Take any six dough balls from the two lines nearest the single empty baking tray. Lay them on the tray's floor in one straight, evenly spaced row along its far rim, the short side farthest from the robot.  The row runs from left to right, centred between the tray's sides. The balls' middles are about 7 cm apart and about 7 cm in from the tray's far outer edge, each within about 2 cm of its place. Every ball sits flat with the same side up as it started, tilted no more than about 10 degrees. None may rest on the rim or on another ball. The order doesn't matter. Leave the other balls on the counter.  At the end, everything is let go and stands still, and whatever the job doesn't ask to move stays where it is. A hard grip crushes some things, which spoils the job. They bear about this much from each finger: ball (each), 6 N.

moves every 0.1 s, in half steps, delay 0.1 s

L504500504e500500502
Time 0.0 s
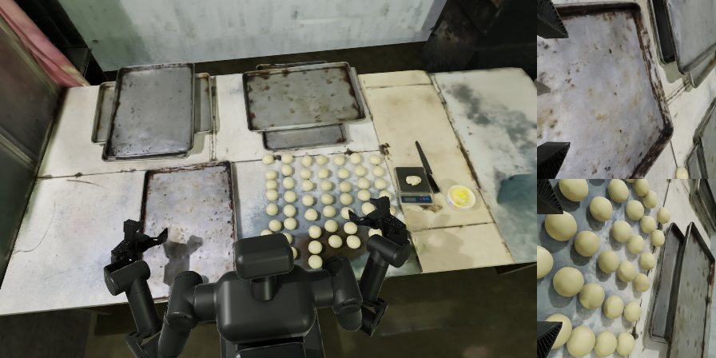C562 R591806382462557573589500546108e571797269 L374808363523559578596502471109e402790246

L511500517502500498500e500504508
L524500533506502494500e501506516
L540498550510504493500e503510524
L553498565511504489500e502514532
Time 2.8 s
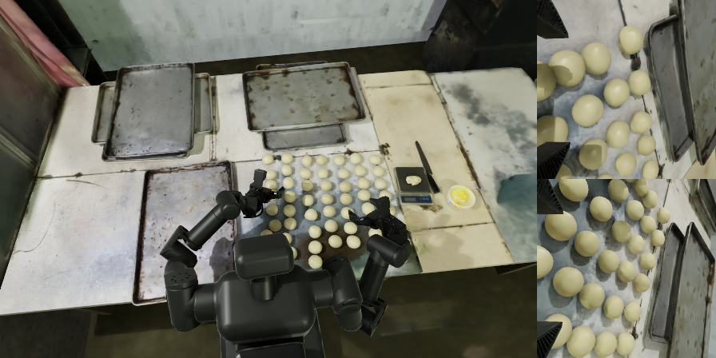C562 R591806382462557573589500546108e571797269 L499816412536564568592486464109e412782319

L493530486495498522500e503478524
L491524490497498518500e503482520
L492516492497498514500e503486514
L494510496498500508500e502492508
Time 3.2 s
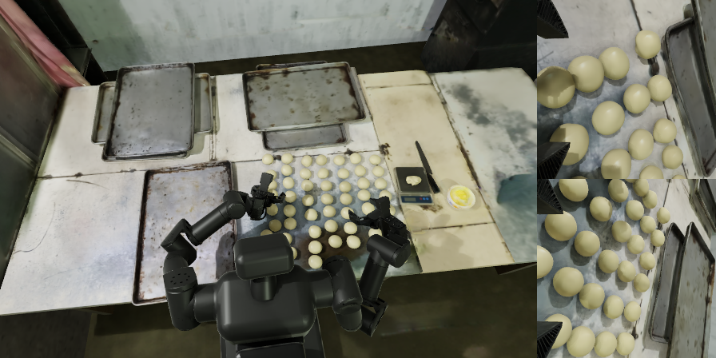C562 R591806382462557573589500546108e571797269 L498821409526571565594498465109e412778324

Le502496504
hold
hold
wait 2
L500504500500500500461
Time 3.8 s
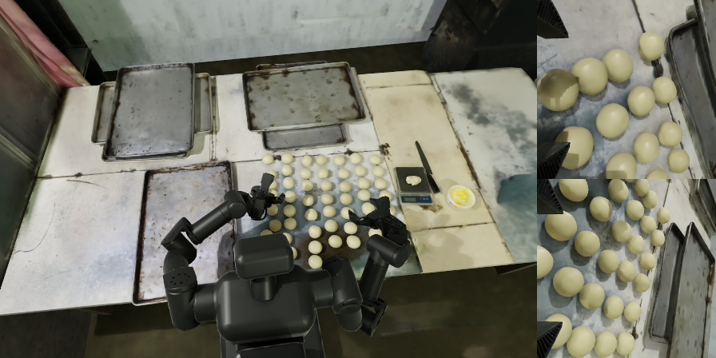C562 R591806382462557573589500546108e571797269 L497822408524572565594500465109e412777324

L500508500500500500461
L502526506500500500466
L503544512500498500482
L502556508
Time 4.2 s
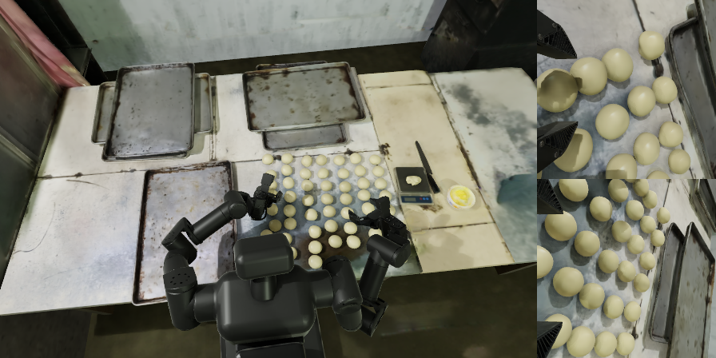C562 R591806382462557573589500546108e571797269 L498825410524572565594500465072e413778324

L504556502
L500544500
L500530498
L500514498500500500482
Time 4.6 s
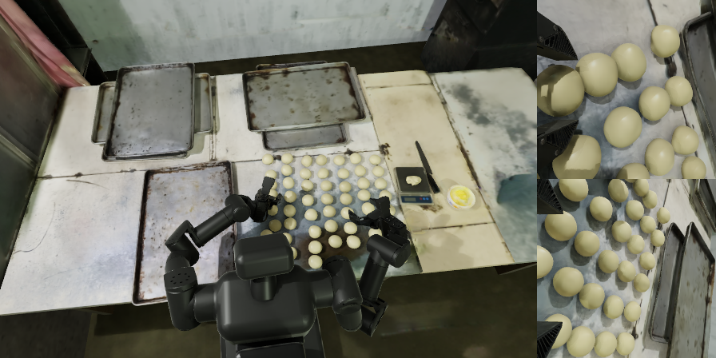C562 R591806382462557573589500546108e571797269 L498834411524572565594500466071e415779323

L502508498500500500482
L502504498500500500486e496492506
L500504498500500500495e494492508
L496488498
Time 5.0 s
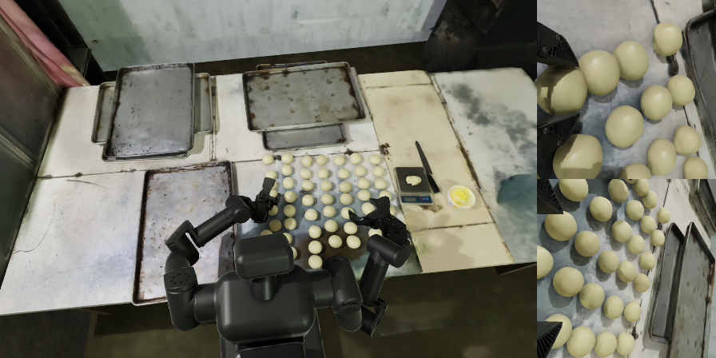C562 R591806382462557573589500546108e571797269 L499835411524572565594500466056e415779323

L496472500
L488444503
L480422509
L461438514
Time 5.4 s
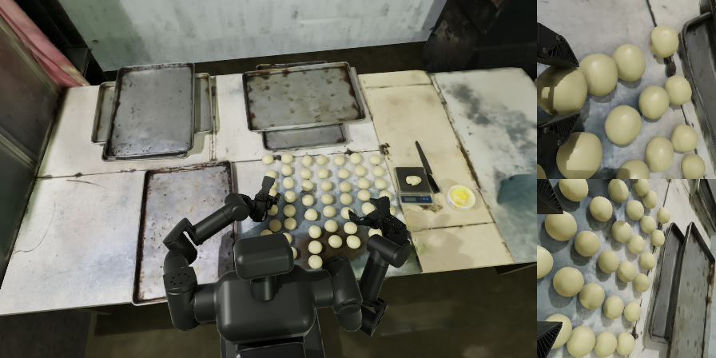C562 R591806382462557573589500546108e571797269 L497829410524573564594500465055e412777324

L453464514
L468486508
L490490505
L504494500
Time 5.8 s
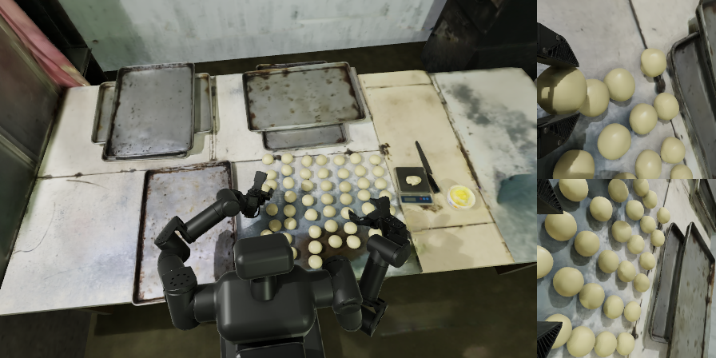C562 R591806382462557573589500546108e571797269 L490824412523572565594501466055e407774325

L504494500
L504494500
L502496500
hold
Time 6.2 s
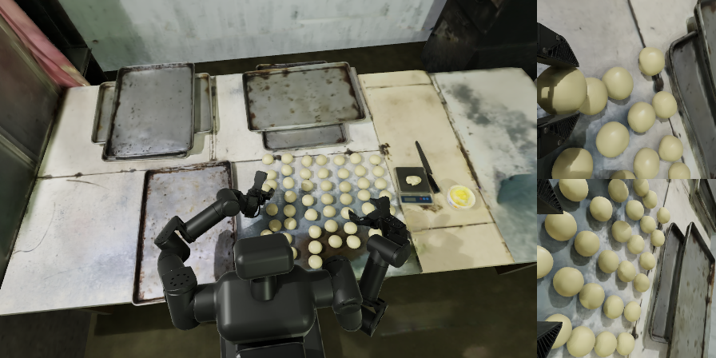C562 R591806382462557573589500546108e571797269 L490823412524572565594500466055e407774325

hold
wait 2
L472500505500496500500
L445500509500492500500
L403502517500484500500
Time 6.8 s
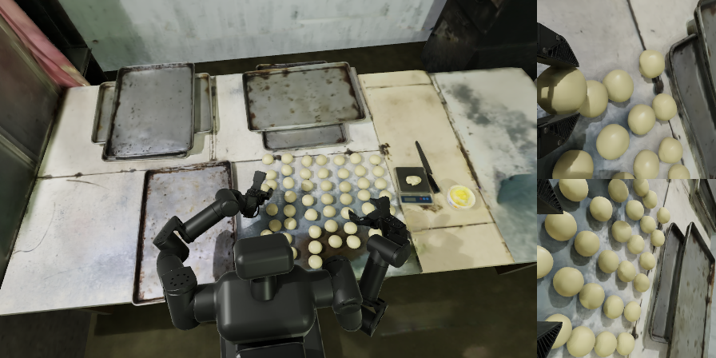C562 R591806382462557573589500546108e571797269 L487823412523572566594500467055e405774324

L381502518500480500500
L363502519500474500500
L363500519500470498500
L361502519498466500500
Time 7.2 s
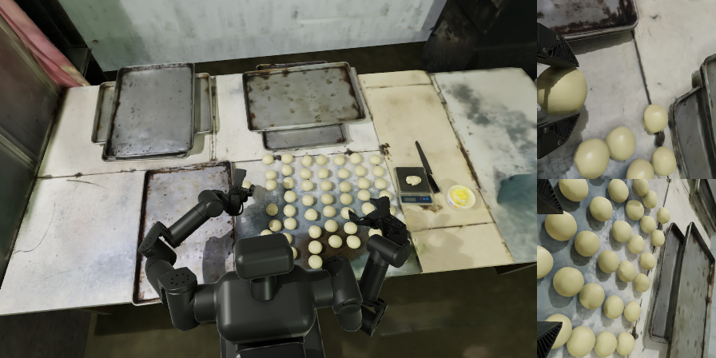C562 R591806382462557573589500546108e571797269 L463823416512572569598500482055e394772318

L361502519498464500500
L359502521500462500500
L355504521500460500500
L359504519500460500500
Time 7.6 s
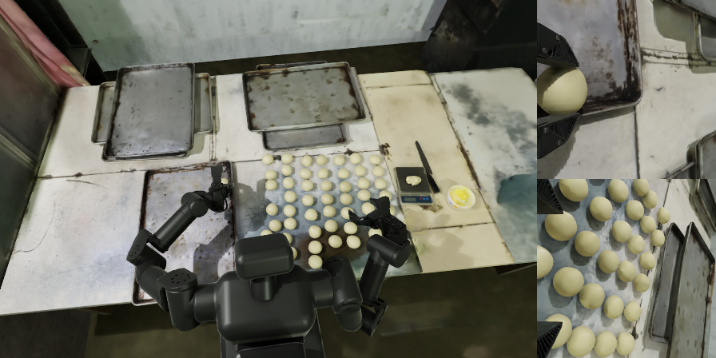C562 R591806382462557573589500546108e571797269 L435822420495572569600500507055e387770312

L359504519500460500500
L359504519498460500500
L357504519498460500500
L357500519500460500500
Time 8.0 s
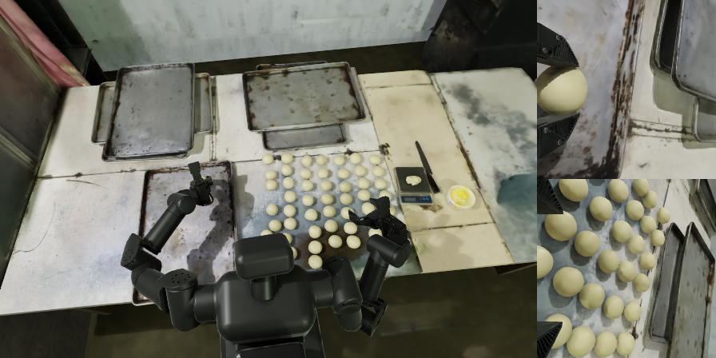C562 R591806382462557573589500546108e571797269 L407823424476572565594500535055e383769309

L355498521500460500500
L357498521500462500500
L359498521502464500500
L361500521502470500500
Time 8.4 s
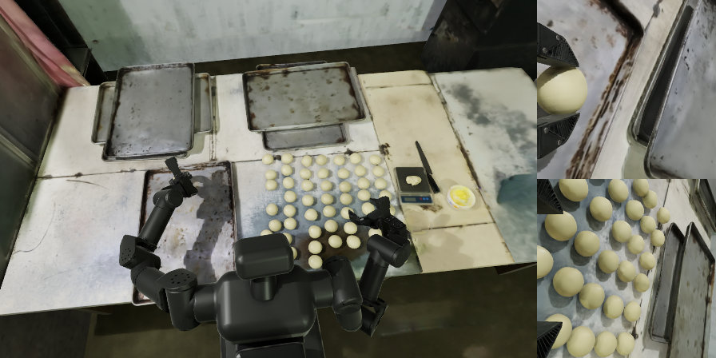C562 R591806382462557573589500546108e571797269 L379823428459572556581500558055e383766311

L359502521500472500500
L373518518500478500500
L389532517500484500500
L430550507498490500500
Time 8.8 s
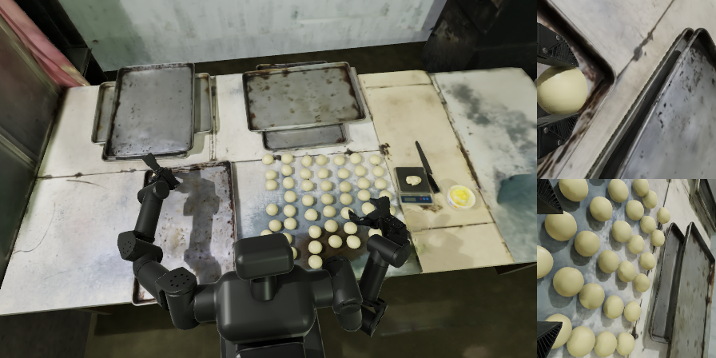C562 R591806382462557573589500546108e571797269 L355824432451571550571499570055e385763317

L466550502
L494542502
L498532498
L500516500500500500512
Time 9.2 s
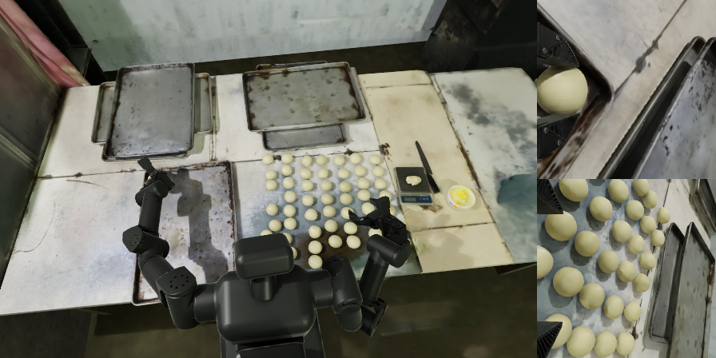C562 R591806382462557573589500546108e571797269 L346834433449572547568500573055e390762323

L500508498500500500512
L500506498498500500510
L502506498
L502504498
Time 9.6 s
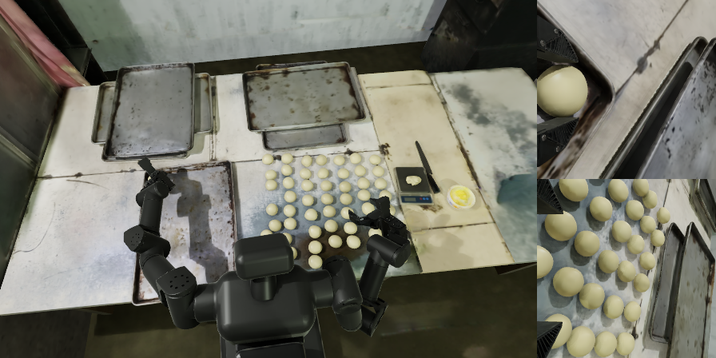C562 R591806382462557573589500546108e571797269 L345835433449572547568500573066e391762323

L502504500
hold
hold
hold
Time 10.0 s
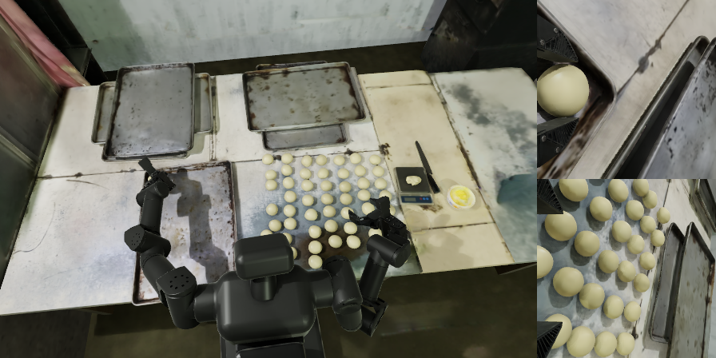C562 R591806382462557573589500546108e571797269 L345835433449572547568500573066e391762323

hold
L500482500
L502466500
L520446499502502500500
L540438496502504500500
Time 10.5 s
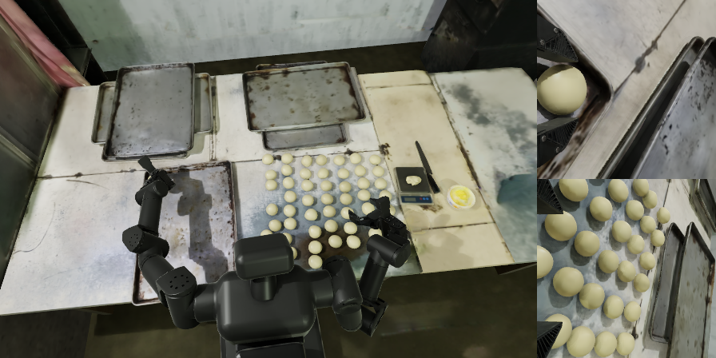C562 R591806382462557573589500546108e571797269 L346831432449572547568501573066e390762322

L586452494502512498500
L619470492502518498500
L641492489500524500500
L641500489500526500500
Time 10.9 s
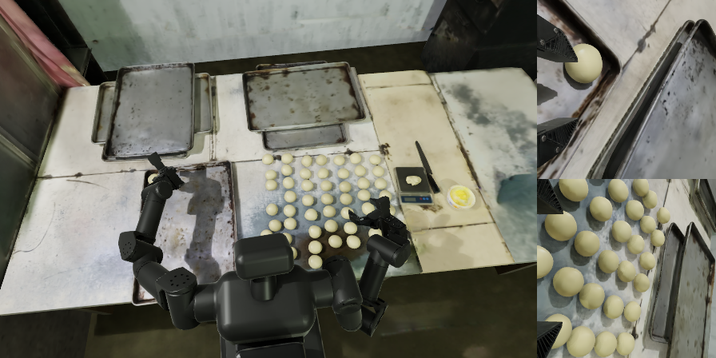C562 R591806382462557573589500546108e571797269 L364822431453572552574500567066e385764316

L641502487500530500500
L641504485500532500500
L639506485498534500500
L641504485498534500500
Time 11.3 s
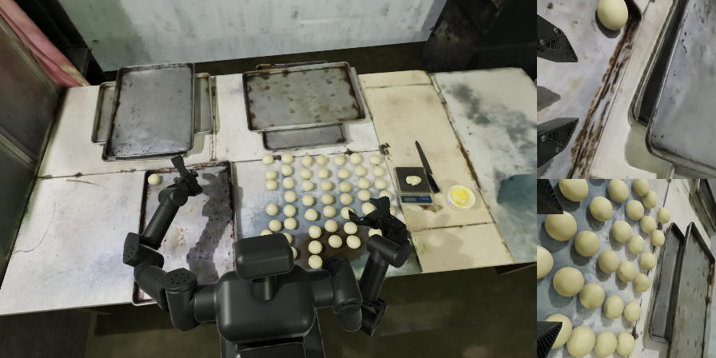C562 R591806382462557573589500546108e571797269 L389822430463572559585500553066e385768313

L645502487500534498500
L645504487500536498500
L643504485500536500500
L643500487500536500500
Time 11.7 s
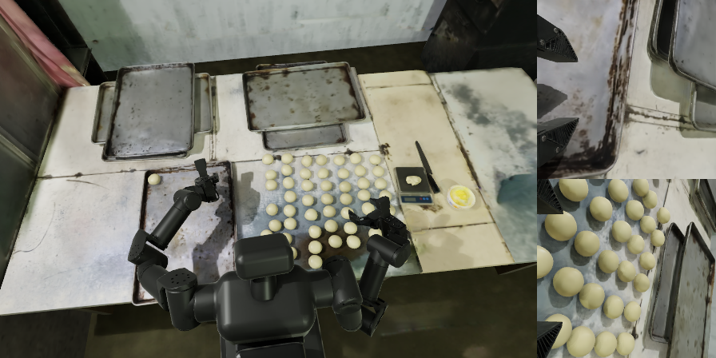C562 R591806382462557573589500546108e571797269 L421823427481572566596500528066e389771314

L645498489500536500500
L641498489500536500500
L643498487500534500500
L641496489502532500500
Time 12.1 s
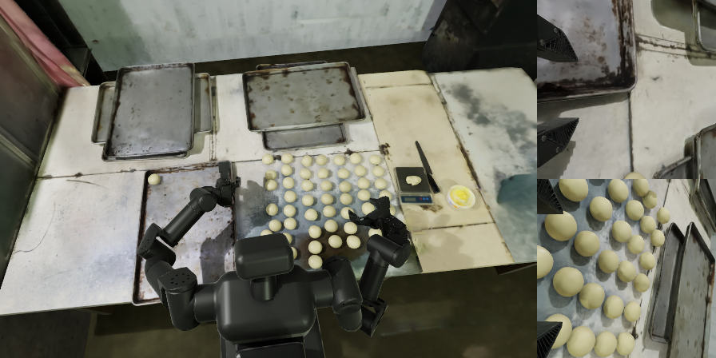C562 R591806382462557573589500546108e571797269 L449823424498572569600500503066e396772319

L643498489502530500500
L639500487500526500500
L635500487500522500500
L629500490500520500500
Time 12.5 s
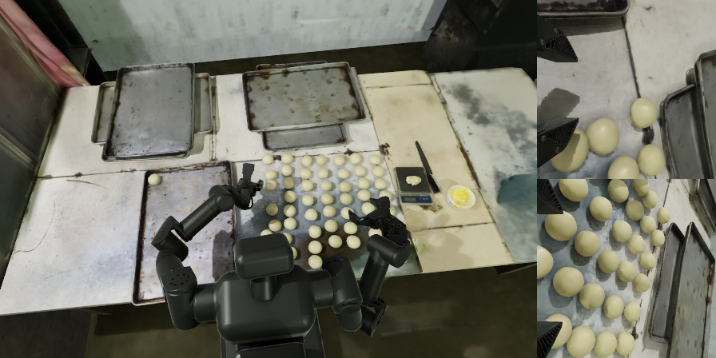C562 R591806382462557573589500546108e571797269 L477823422512572569599500483066e407773325

L598502493500514500500
L570500495500510500500
L530500497
L510500498
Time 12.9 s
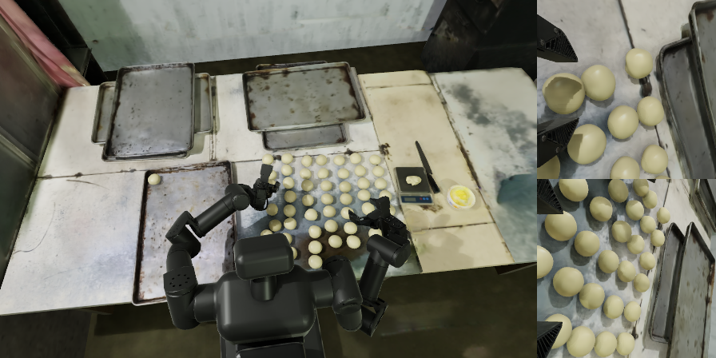C562 R591806382462557573589500546108e571797269 L495823420518572567597500474066e417773330

hold
hold
L499522512
L503544524
L503554518
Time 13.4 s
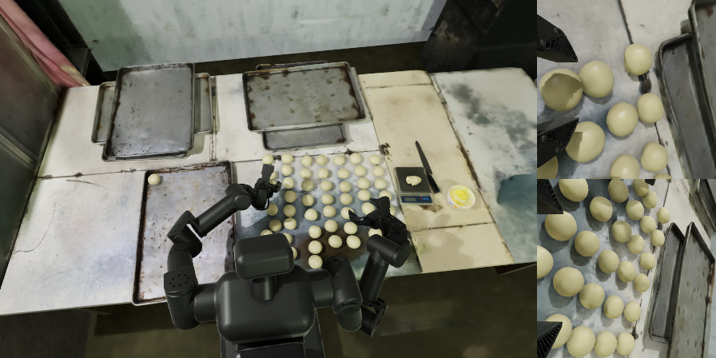C562 R591806382462557573589500546108e571797269 L496825422519572567596500473066e418773330

L504552510
L502542504
L500532498
L500516498498500500485
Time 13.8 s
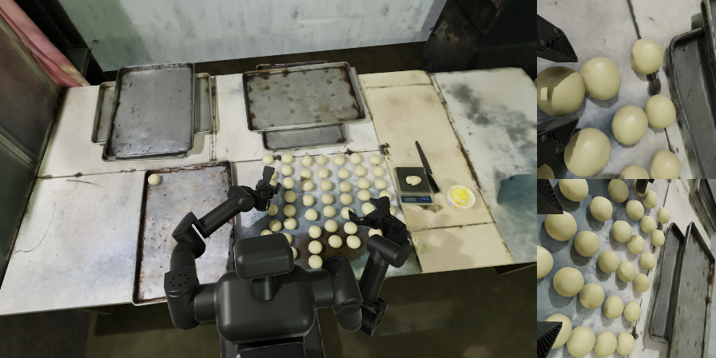C562 R591806382462557573589500546108e571797269 L497834424518572567596500473066e421774330

L500508498498500500485e496492506
L502504498500500500488e496490508
L498502500502500500495
L496486500
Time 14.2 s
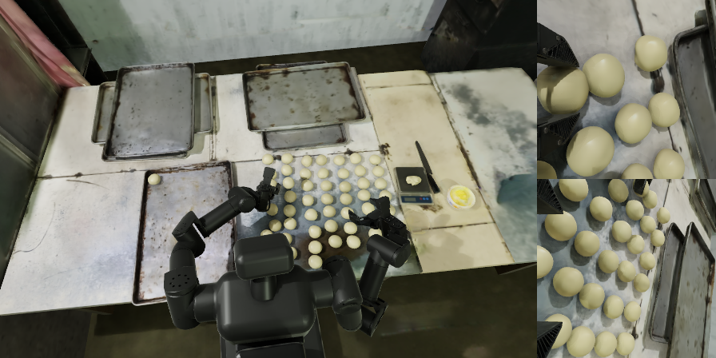C562 R591806382462557573589500546108e571797269 L498835424519572567596500473055e421774331

L496470500
L490444504
L480424507
L461440510
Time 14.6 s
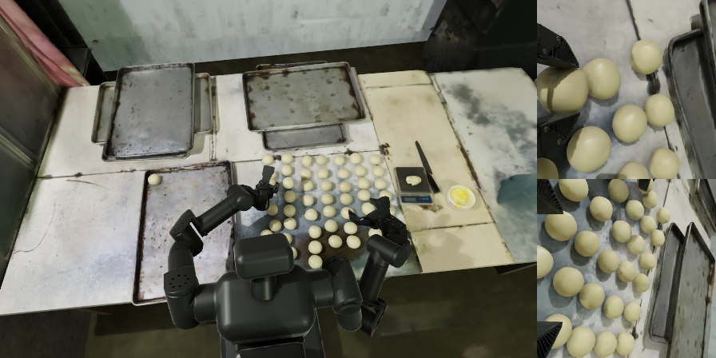C562 R591806382462557573589500546108e571797269 L496829423518573566596500473054e418772331

L453462510
L468486504e472484503
L492492504e490486505
L506496500
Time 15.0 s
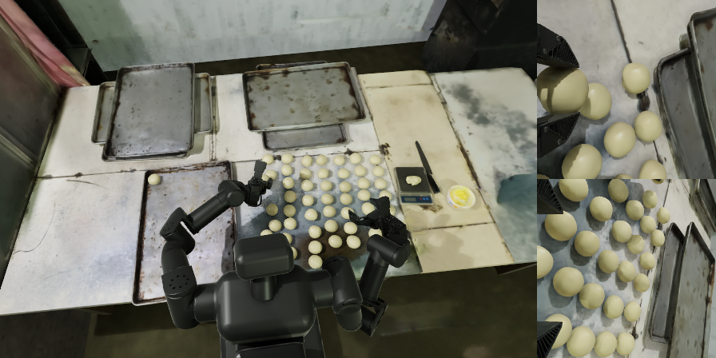C562 R591806382462557573589500546108e571797269 L488823425518572567597500474054e412769331

L504498500
L504496500
L502496500
hold
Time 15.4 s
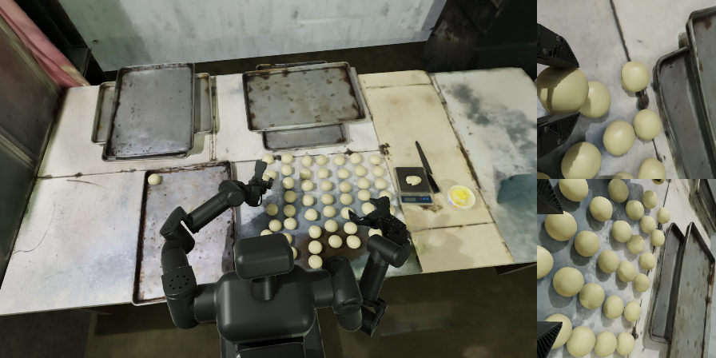C562 R591806382462557573589500546108e571797269 L489823425518572567596500473054e412768332

hold
hold
L472500503500494500500
L444500505500490500500
L401502509498480500500
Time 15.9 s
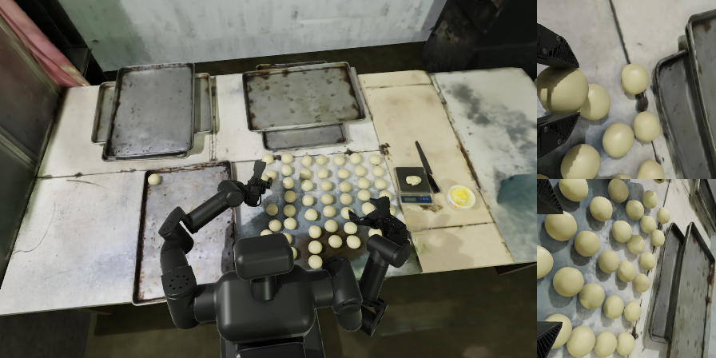C562 R591806382462557573589500546108e571797269 L486822425517572568597500475054e410768331

L377502510498474500500
L361502513500468500500
L359502511500464500500
L365502509500460500500
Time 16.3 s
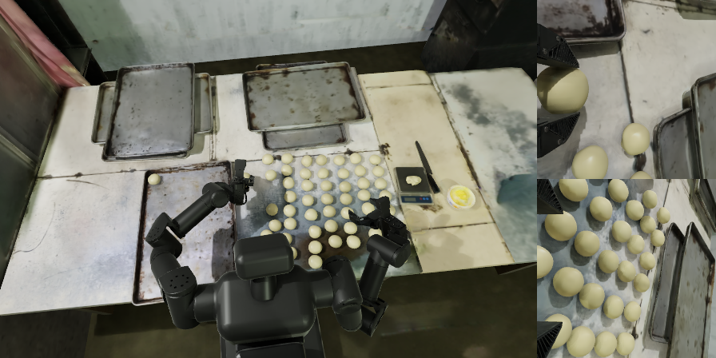C562 R591806382462557573589500546108e571797269 L461822427503572569600500495054e400768325

L369502510500460500500
L375502508500460498500
L373504508500460500500
L375504508498460500500
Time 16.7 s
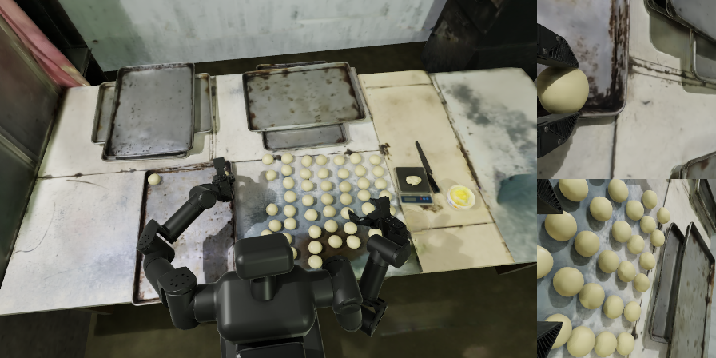C562 R591806382462557573589500546108e571797269 L438822429486572568598500519054e394769321

L377504508498458500500
L373502510500458500500
L373504508500460500500
L363504507500460500500
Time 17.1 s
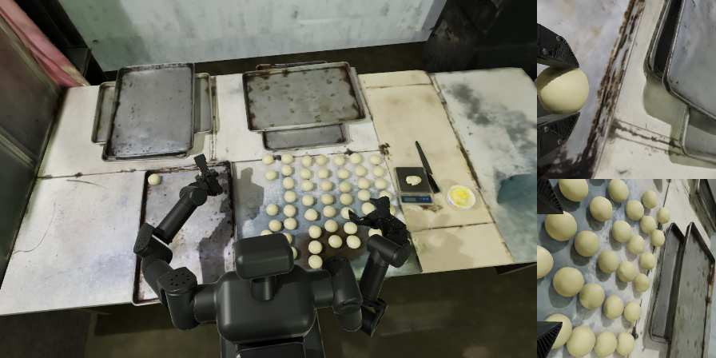C562 R591806382462557573589500546108e571797269 L411822431466572561587500549054e392769319

L359504507500458500500
L353502509500460500500
L357502511500464500500
L371516512500474500500
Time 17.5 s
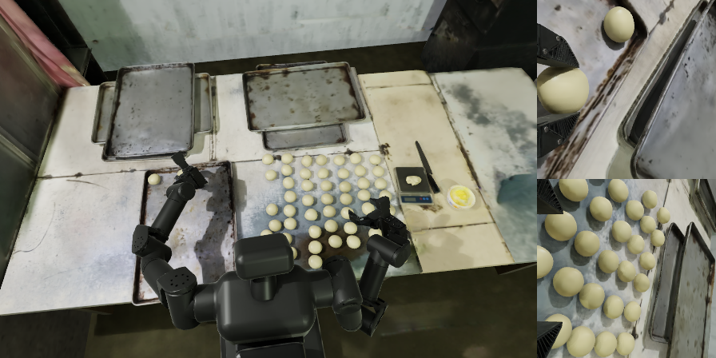C562 R591806382462557573589500546108e571797269 L386823433452572550572501569054e392767320

L383532510500480500500
L426546502498488500500
L464552500
L492544502
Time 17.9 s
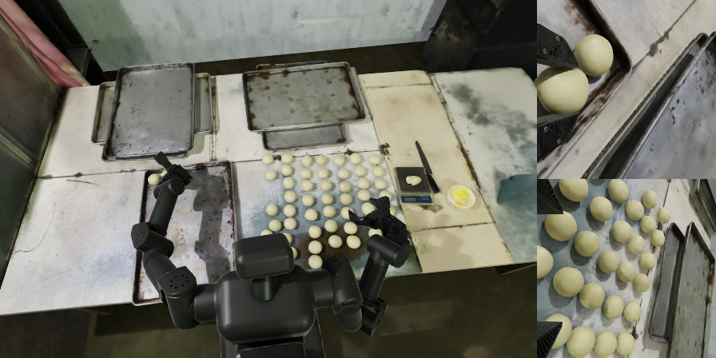C562 R591806382462557573589500546108e571797269 L363830435445572543562500579054e394764324

L496532498
L498514498500500500513
L502508498500500500513
L500504498500500500510
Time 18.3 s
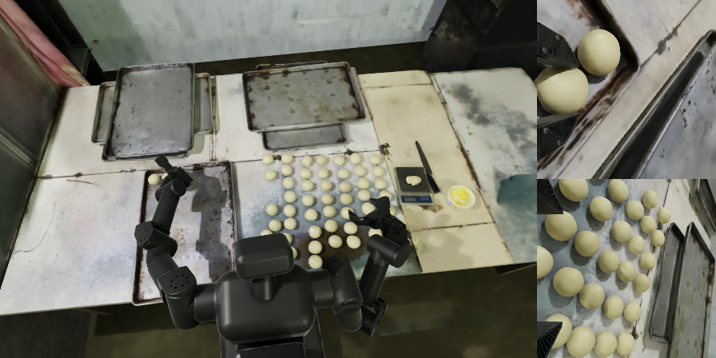C562 R591806382462557573589500546108e571797269 L363834435445572543562500579059e397765326

L500504498
L500504498
L500504498
L500504498
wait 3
L500484500
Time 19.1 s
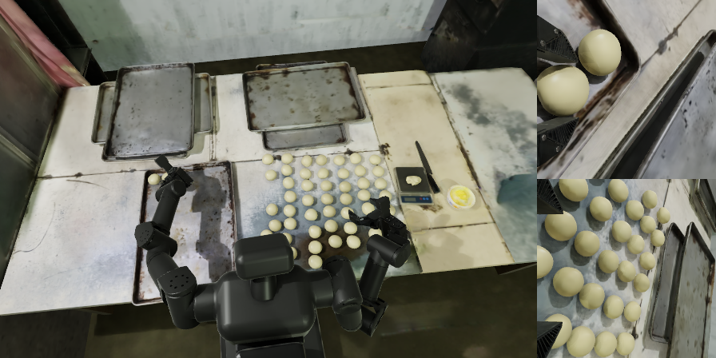C562 R591806382462557573589500546108e571797269 L363835435445572543562500579065e396765325

L500466500
L524444493502502500500
L547432488502506500500
L591452474502516498500
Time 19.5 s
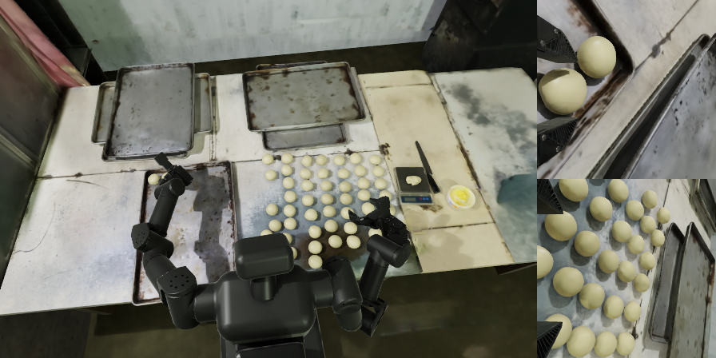C562 R591806382462557573589500546108e571797269 L365828433445572543562501578065e393765323

L620472462500522498500
L639494453500530498500
L641498453500534500500
L637502449500536500500
